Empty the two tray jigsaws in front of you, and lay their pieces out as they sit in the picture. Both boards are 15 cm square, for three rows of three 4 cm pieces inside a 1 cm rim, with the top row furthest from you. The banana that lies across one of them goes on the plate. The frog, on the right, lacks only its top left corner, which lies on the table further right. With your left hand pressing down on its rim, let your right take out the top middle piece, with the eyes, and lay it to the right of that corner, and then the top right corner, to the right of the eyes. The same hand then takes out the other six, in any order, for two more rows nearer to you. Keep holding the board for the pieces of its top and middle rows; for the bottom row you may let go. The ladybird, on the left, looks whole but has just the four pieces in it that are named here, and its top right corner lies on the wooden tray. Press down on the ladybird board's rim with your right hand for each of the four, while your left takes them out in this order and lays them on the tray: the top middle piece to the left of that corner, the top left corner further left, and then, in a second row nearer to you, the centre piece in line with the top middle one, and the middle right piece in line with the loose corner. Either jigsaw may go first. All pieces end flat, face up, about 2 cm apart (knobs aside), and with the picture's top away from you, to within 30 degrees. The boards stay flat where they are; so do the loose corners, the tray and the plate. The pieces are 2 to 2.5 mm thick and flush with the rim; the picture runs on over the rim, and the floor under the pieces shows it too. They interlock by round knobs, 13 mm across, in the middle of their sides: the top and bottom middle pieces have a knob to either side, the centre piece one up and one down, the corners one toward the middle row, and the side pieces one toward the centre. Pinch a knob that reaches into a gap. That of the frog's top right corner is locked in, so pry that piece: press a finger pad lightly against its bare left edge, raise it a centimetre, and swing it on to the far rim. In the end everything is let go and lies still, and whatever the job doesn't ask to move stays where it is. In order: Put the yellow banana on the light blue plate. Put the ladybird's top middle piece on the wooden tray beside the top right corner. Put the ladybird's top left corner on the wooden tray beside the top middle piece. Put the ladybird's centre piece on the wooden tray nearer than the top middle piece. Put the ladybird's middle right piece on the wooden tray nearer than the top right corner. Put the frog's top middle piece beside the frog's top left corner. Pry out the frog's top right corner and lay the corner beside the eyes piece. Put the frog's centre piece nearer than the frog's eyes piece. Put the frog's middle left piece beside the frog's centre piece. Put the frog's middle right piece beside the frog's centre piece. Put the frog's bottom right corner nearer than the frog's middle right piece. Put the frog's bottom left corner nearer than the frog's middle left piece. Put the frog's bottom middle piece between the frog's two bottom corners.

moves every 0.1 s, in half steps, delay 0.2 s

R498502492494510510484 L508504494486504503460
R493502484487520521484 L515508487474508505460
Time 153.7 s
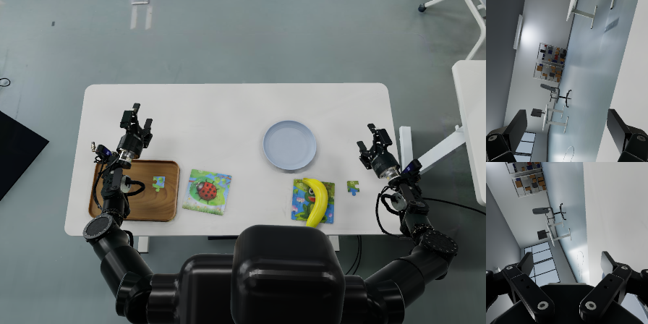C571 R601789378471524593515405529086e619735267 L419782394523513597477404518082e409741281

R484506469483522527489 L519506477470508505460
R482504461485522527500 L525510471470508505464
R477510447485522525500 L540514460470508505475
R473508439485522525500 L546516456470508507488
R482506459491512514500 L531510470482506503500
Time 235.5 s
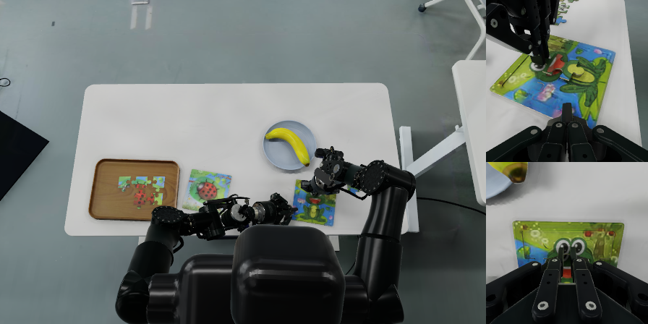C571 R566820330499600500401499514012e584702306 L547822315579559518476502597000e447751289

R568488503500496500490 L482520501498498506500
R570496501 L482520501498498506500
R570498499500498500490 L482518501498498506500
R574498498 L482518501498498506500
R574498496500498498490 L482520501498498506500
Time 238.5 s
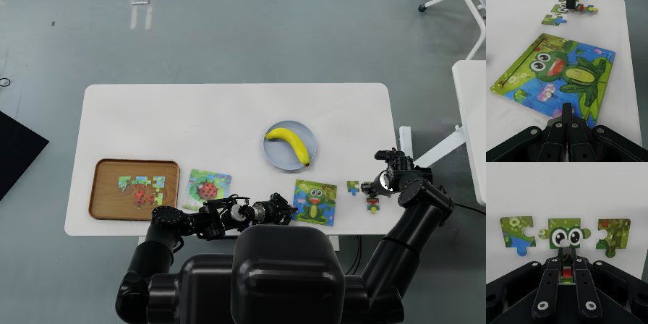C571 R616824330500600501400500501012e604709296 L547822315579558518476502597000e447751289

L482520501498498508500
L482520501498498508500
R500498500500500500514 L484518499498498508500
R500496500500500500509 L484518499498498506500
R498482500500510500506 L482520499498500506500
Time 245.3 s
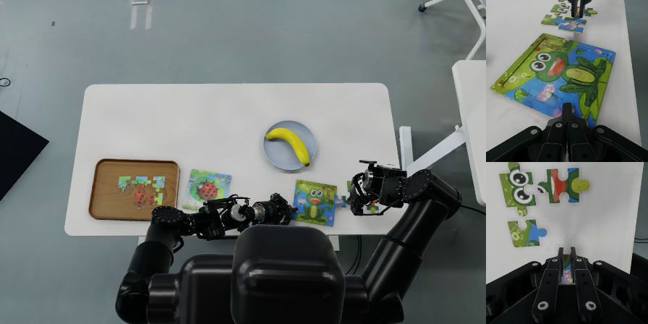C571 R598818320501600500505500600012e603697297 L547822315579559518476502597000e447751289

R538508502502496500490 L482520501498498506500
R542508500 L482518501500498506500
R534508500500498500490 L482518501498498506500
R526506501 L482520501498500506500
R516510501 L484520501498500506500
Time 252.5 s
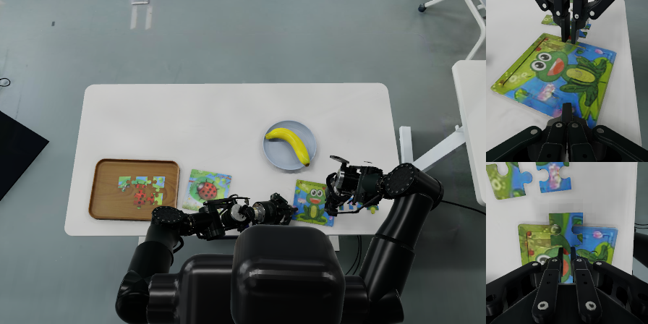C571 R579818320500600500512500599012e596697301 L547822315579558518477502597000e447751289

R578498502 L482518501498498508500
R552498501 L484520501498498506500
R550500500500498498490 L484520501498498506500
R562500501 L482520501498498506500
R580500500500496498490 L482518501498498508500
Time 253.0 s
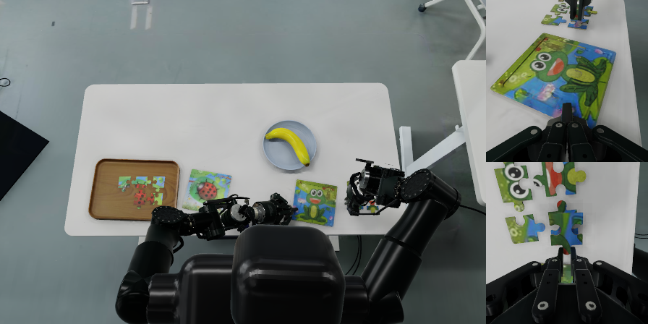C571 R594818320500600500508500600012e603697297 L547822315579558518477502597000e447751289

R550500500 L482518501498498508500
R550500500 L482520501498500506500
R562500501500496500490 L484520501498500506500
R576500500 L482520501498498506500
R550500500 L482518501500498508500
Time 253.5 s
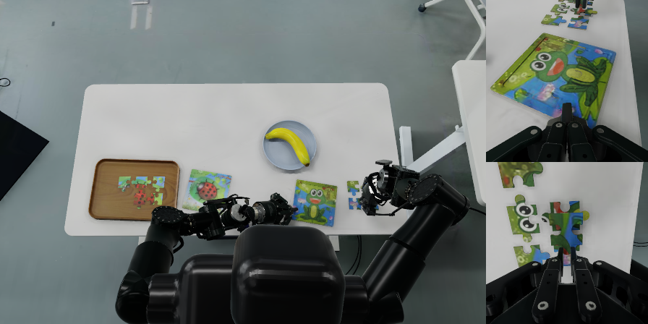C571 R608818320500600500505500600012e606698294 L547822315579558518477502597000e447751289

R540506498502498498490 L482518501500498508500
R538510498500496500490 L484520501498498506500
R540510498500496500490 L484520501498500506500
R534508498 L484520501498498506500
R528506499 L482518501498498508500
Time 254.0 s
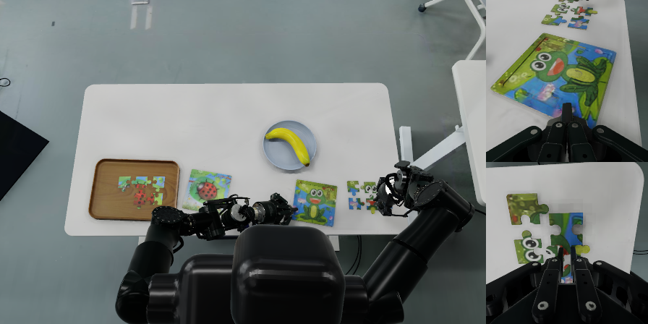C571 R618819321500600501503499600012e609700292 L547822315579558518477502597000e447751289

R516510499 L482518501498498508500
R508514500e489512511 L482520501498498506500
R500516500500498500490e487512513 L482520501498498506500
R500516502 L482520501498498506500
R500516502 L482518501498500506500
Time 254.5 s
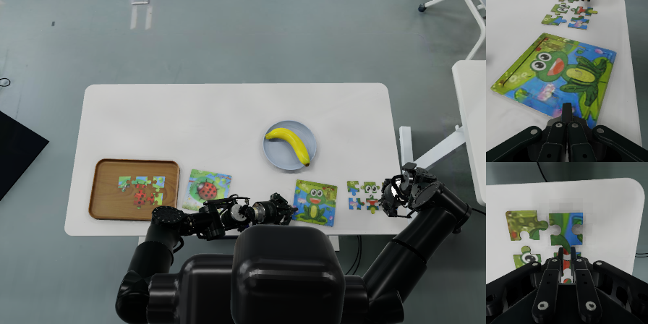C571 R622823320500600500502500600012e609704292 L547822315579558518476502597000e447751289

R500512502 L482518501498500506500
R498504504 L482520501498498506500
R496500504 L484520501498498506500
R496500504 L484520501498498506500
R496500504 L484518501498498508500
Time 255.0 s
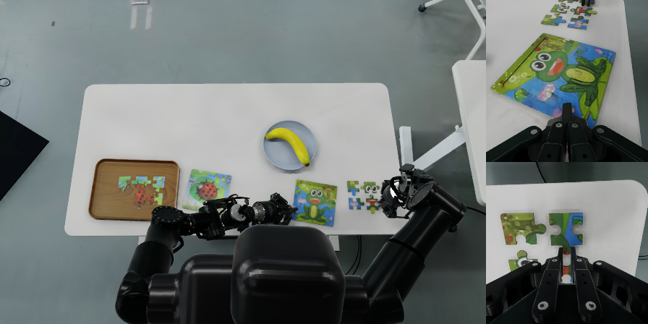C571 R622824319501600500502500600012e608706293 L547822315579558518477502597000e447751289

R498500506 L482518501498498508500
R498500504 L482520501498498506500
L482520501498498506500
L482520501498498506500
L484518501498498506500
L484518501498498506500
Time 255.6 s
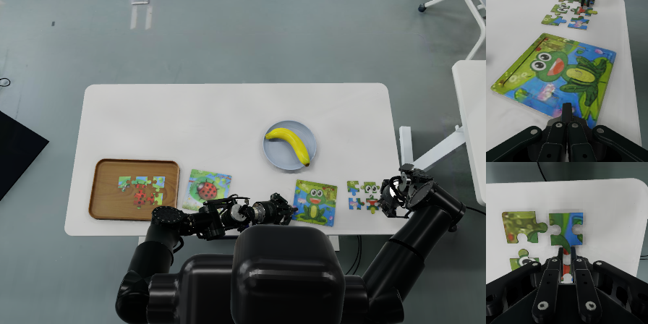C571 R622824320500600500502500600012e608705293 L547822315579558518476502597000e447751289

R500498500500498500514 L482520501498498506500
R500496500500498500509 L482520501498498506500
R498482500500490500506 L482518501498498506500
R498468500500480498500 L482518501498500508500
R484468501500470500500 L484520501498500508500
R468472500500464500500 L484520501498498506500
R454484498500464500500 L484518501498498506500
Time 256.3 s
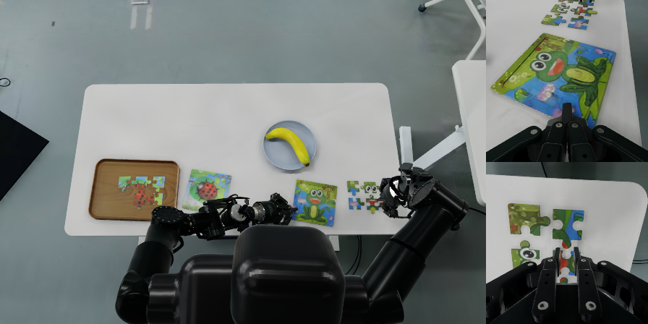C571 R620820320501600500488500599020e607701294 L547822315579559518477502597000e447751289

R444494501502462500500 L482518501498498506500
R440498497500462500500 L482520501498498506500
R440498495498462500500 L482520501498498506500
R442498499500462500500 L482520501498498506500
R442500497500462500500 L482518501498498508500
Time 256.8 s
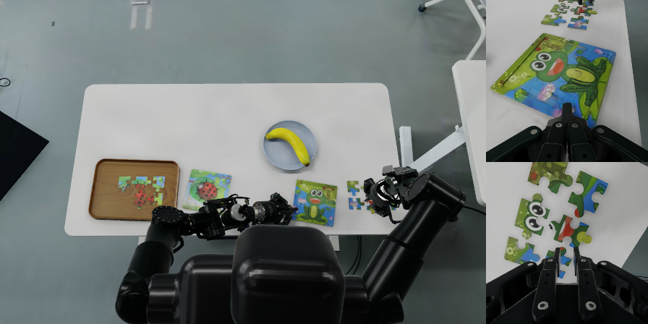C571 R605818320500600501452500588020e601696298 L547822315579558518477502597000e448751289

R442500497500462500500 L482518501498498508500
R442498497500460500500 L482520501498498506500
R442498497500460500500 L482520501498498506500
R442500497500462498500 L482520501498498506500
R442500497500462498500 L482518501498498506500
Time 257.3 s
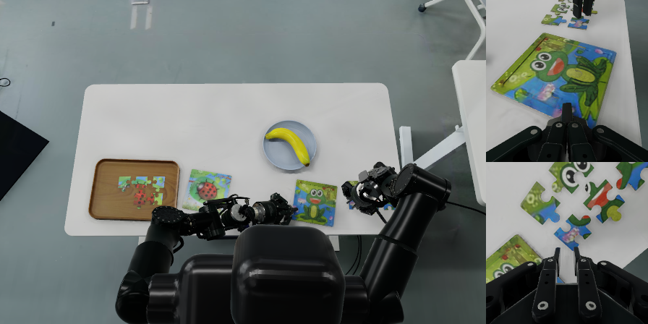C571 R592818319500600501427499569020e594694301 L547822315579558518476502597000e447751289

R438498497500462500500 L482518501498498506500
R462498500500476500500 L482520501498498506500
R468502500500478500500 L484520501498498506500
R468504500500472500500 L484520501498498506500
R470502497500476500500 L484518501498498508500
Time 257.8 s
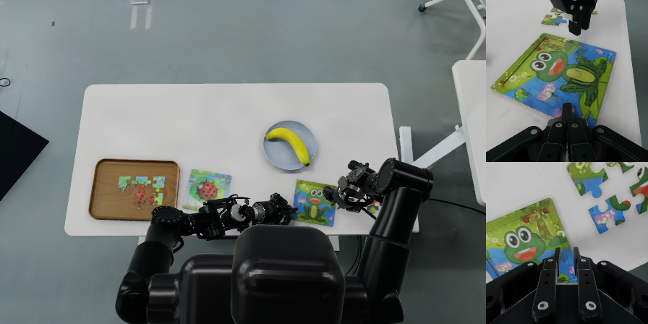C571 R579819319500600501410500544020e585693305 L547822315579558518476502597000e447751289

R480510499500478500500 L482518501498500508500
R486516501500476500500 L482518501498500506500
R490520498500478500500 L482520501500498506500
R496514496500486500500 L484520501500498506500
R502512496498492500500 L484520501498498506500
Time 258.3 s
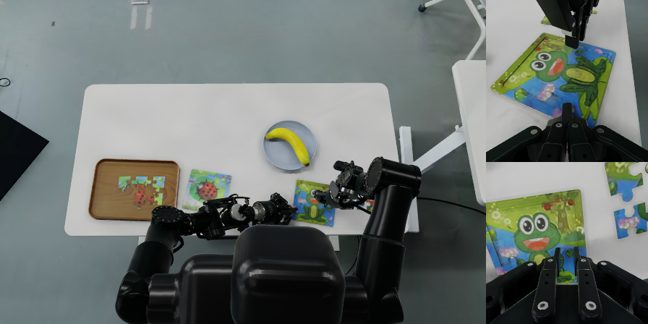C571 R574821319499600501403499525020e581695306 L547822315579558518477502597000e447751289

R504514500 L482520501498498506500
R502516500500496498500 L482518501498498508500
R502516498500494498500 L482518501498498508500
R502512498 L482520501498500506500
R504506498e510508498 L484520501498500506500
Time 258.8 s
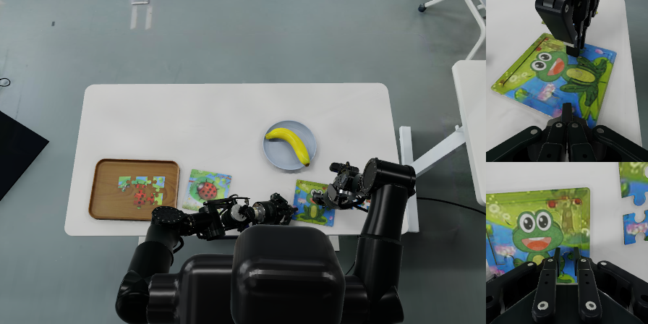C571 R574824319500600501402499521020e580698307 L547822315579559518476502597000e447751289

R504502500e510504498 L482520501498498506500
L482518501498498508500
L484518501498498508500
L484520501498498506500
L482520501498498506500
